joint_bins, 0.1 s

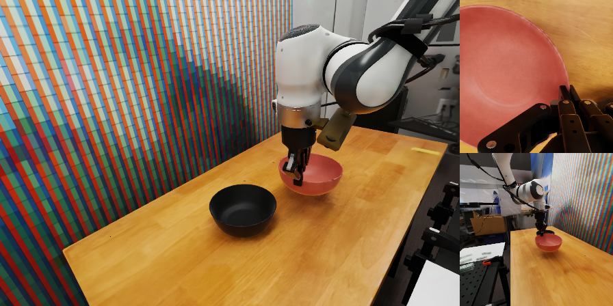R joints 5 21 22 -127 -26 144 32, 484 236 104, 3 -11 -99, -27 96 -12, 5. Camera 177 685 454, 71 -55 -44, -64 -76 -8

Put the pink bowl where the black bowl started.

131 125 131 123 128 129 134 0
